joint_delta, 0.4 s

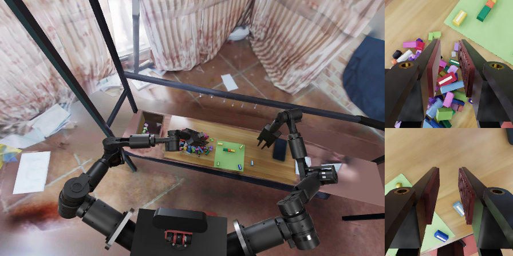R joints -68 49 100 -87 54 112 58, 531 -432 97, 0 1 -100, -60 -80 -1, 21. L joints 24 83 -29 -75 -47 58 -25, 520 -76 109, 30 -50 -81, -87 -50 -1, 20. Camera -89 -27 1435, 46 3 -89, 10 -99 2

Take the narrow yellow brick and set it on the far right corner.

done
